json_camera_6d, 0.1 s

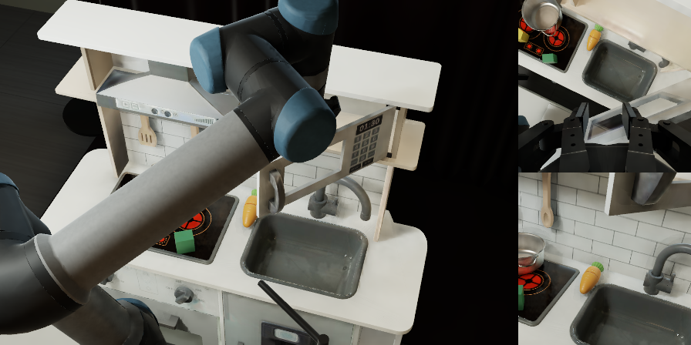R 53 -54 1124, -4 55 84, 99 -11 12, 36. Camera 1140, 0 -70 -71
{"arm": {"position": [0.053, -0.054, 1.124], "rotation": [-0.156, -0.831, 0.534, 0.987, -0.111, 0.117], "gripper": 0.036}}

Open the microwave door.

{"arm": {"position": [0.104, -0.027, 1.098], "rotation": [-0.232, -0.821, 0.522, 0.971, -0.166, 0.171], "gripper": 0.036}}
